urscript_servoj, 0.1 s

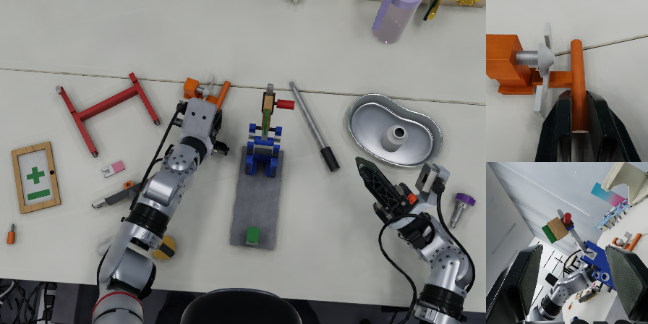R joints -15 -36 -19 13 84 56 49, 304 -170 150, 64 69 32, 50 -7 -86, 55. L joints -46 19 -25 32 -34 25 4, 440 72 8, 84 -28 -47, -31 -95 1, 12. Camera 68 2 925, 29 1 -96, 5 -100 0
servoj([-0.2545, -0.6216, -0.3381, 0.2314, 1.4641, 0.9726, 0.8581]) # right
rq_move(85) # right
servoj([-0.8077, 0.3305, -0.4360, 0.5585, -0.5880, 0.4335, 0.0747]) # left
rq_move(218) # left

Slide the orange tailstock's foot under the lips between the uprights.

rq_move(82) # right
servoj([-0.8087, 0.3239, -0.4422, 0.5596, -0.5878, 0.4333, 0.0774]) # left
rq_move(255) # left
